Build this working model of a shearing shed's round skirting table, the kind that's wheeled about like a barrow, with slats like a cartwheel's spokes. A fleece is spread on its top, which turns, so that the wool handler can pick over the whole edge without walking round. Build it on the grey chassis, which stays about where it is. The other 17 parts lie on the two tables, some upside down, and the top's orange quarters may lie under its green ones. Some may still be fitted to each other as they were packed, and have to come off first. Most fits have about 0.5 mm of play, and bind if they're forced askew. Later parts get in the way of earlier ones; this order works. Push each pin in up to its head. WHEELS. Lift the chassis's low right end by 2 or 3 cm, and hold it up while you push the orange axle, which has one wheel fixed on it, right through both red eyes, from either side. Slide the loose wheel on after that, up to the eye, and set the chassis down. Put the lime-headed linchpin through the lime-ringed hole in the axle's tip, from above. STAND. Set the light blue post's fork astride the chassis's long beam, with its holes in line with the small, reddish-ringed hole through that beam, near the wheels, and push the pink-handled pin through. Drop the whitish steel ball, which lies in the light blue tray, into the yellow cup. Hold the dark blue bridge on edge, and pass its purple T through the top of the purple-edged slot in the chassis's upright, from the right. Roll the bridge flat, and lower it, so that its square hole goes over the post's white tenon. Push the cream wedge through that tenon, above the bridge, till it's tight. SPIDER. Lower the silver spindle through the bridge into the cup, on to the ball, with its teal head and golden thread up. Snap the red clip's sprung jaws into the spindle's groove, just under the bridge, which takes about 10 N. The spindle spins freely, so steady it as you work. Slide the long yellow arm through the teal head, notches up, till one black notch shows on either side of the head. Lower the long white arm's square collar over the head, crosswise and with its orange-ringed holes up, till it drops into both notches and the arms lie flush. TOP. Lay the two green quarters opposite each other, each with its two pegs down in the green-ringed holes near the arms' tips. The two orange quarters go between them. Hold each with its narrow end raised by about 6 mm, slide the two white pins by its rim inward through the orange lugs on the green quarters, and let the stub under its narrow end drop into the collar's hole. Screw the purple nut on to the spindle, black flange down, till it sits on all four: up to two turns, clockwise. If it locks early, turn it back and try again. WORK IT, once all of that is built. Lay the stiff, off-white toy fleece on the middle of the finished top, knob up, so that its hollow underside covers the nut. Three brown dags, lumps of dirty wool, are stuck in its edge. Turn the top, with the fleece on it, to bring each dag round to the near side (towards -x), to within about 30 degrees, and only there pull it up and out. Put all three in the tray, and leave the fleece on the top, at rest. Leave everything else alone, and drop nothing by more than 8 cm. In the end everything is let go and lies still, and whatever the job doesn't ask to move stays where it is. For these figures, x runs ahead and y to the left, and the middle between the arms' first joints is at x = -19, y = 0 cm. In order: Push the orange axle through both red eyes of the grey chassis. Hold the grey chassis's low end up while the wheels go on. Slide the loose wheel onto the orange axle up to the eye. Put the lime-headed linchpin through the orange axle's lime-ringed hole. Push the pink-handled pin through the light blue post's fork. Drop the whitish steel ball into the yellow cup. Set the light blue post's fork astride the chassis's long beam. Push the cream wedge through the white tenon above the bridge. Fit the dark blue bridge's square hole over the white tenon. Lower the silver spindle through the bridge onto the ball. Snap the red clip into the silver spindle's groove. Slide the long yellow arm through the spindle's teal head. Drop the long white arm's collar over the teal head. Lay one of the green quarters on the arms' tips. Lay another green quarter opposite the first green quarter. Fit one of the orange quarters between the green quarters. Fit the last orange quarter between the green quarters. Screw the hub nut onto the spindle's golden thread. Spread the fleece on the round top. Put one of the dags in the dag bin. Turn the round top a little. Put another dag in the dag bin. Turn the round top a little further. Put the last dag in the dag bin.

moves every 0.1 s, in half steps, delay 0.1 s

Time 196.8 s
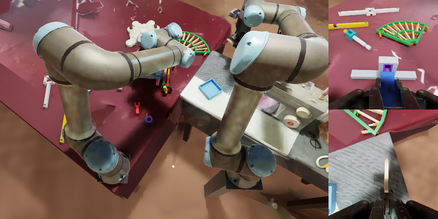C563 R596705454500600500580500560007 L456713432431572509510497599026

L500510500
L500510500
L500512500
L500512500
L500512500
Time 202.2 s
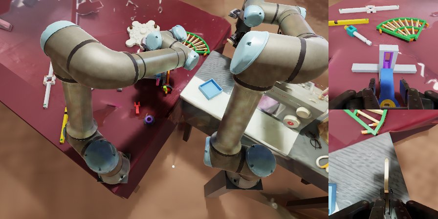C563 R596705454500600500580500560007 L461715431431572509510498599044

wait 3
L504496500500504498500
L514492493500514496500
L529484482500530494500
L542476471502546494500
L552470461502560494500
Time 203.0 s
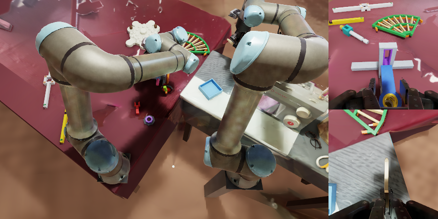C563 R596705454500600500580500560007 L465713429435574516521497598044

L555468453504570494500
L555468445504576496500
L550468439506578498500
L542470437508578502500
L534474438512576503500
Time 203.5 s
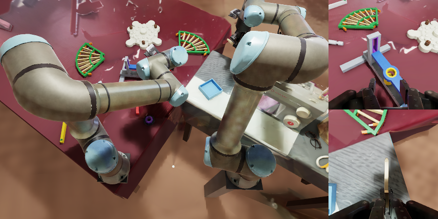C563 R596705454500600500580500560007 L476706418456575550570493571044

L525480442514570505500
L517486447514562505500
L509490455512550505500
L504494468510538505500
L501496480506524504500
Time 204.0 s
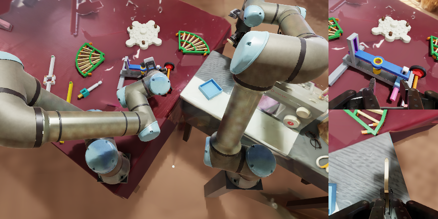C563 R596705454500600500580500560007 L481703406485568572595491529044

L500500492504510502500
hold
hold
hold
hold
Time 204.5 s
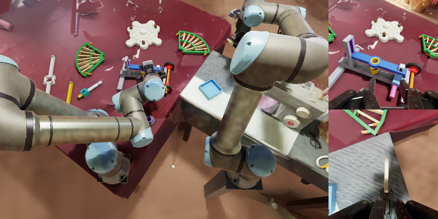C563 R596705454500600500580500560007 L482702404489566575597491522044

L500502502
L506504504500502500500
L513510509500504500500
L519516513500506502500
L523522519502508502500
L527526520502510502500
L527530524504512502500
